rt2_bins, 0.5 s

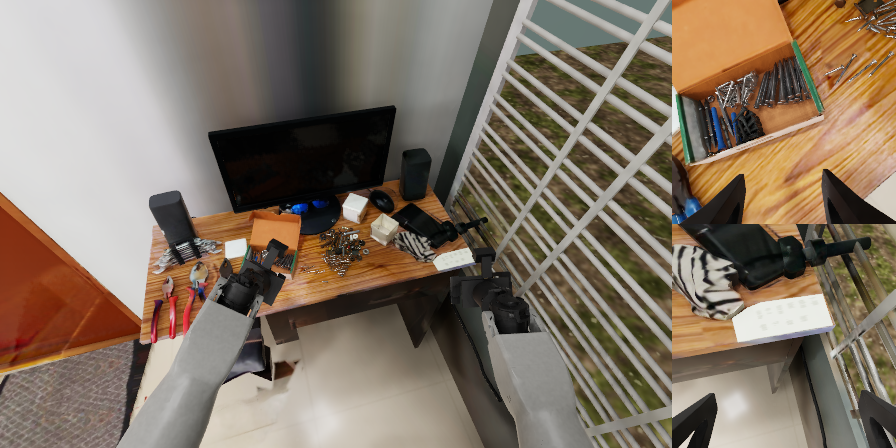R 586 -277 91, 77 -5 -63, 3 -99 12, 89. L 592 233 91, 63 -8 -77, -41 -88 -25, 46. Base. Camera 161 61 826, 63 0 -77, 0 -100 0

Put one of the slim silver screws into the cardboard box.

0 128 128 128 128 128 128 3 132 94 127 148 161 68 179 128 128 128
